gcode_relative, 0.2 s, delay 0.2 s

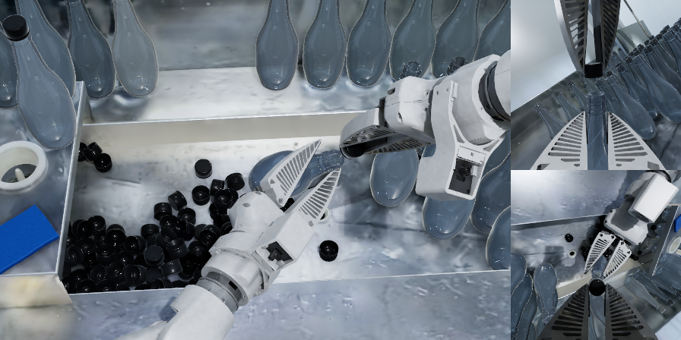R 572 -145 274, 43 42 -80, 1 89 46, 27. L 607 -109 192, 81 -59 -5, -50 -63 -59, 35. Camera 20 17 981, 59 -3 -81, -6 -100 0

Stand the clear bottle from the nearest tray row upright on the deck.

T1 G91 G1 X1.6 Y6.1 Z-9.0 A0.0 B0.0 C0.0 S20.2
T2 G91 G1 X0.0 Y0.0 Z0.0 A0.0 B0.0 C0.0 S0.0
